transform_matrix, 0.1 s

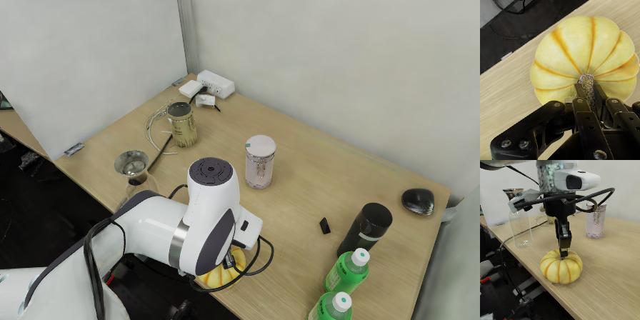R 320 -167 87, 1 0 -100, 60 80 1, 14. Camera 102 -364 779, 55 37 -75, 56 -83 0
matrix: -0.802 0.597 0.010 0.320 0.597 0.802 0.000 -0.167 -0.008 0.006 -1.000 0.087; gripper: 0.014

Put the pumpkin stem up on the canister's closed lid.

matrix: -0.802 0.597 0.010 0.320 0.597 0.802 0.001 -0.167 -0.008 0.007 -1.000 0.095; gripper: 0.000
